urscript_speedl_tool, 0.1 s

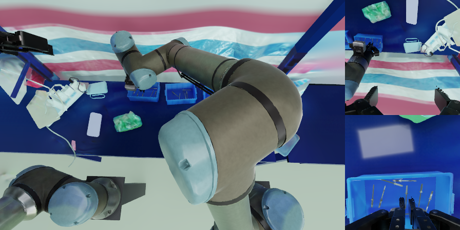R -168 730 421, 1 100 1, -99 1 13, 9. L -360 334 306, 2 87 49, -100 2 1, 88. Camera 768, -2 93 36, 100 3 0

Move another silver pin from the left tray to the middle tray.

speedl(in_tool([0.003, -0.003, 0.014, 0.00, 0.01, 0.05]), a=5) # right
rq_move(229) # right
speedl(in_tool([0.000, 0.000, 0.000, 0.00, 0.00, 0.00]), a=5) # left
rq_move(0) # left
